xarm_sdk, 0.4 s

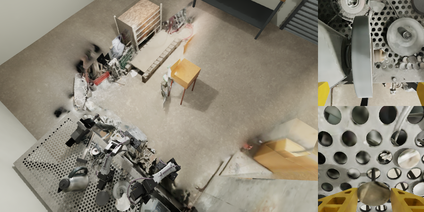R 356 -132 42, 0 0 -100, -87 -50 0, 33. L 273 170 312, 47 -2 -88, -3 -100 0, 94. Camera 78 199 1639, -31 -25 -92, -63 78 0
right.set_servo_cartesian([355.7, -131.8, 42.1, 179.8, -0.2, -60.0])
right.set_gripper_position(302)
left.set_servo_cartesian([272.6, 170.1, 312.3, 180.0, -28.0, -2.0])
left.set_gripper_position(850)

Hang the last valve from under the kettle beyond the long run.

right.set_servo_cartesian([355.1, -135.8, 18.7, 180.4, -0.1, -60.5])
right.set_gripper_position(0)
left.set_servo_cartesian([272.6, 170.2, 312.6, 180.0, -28.0, -2.0])
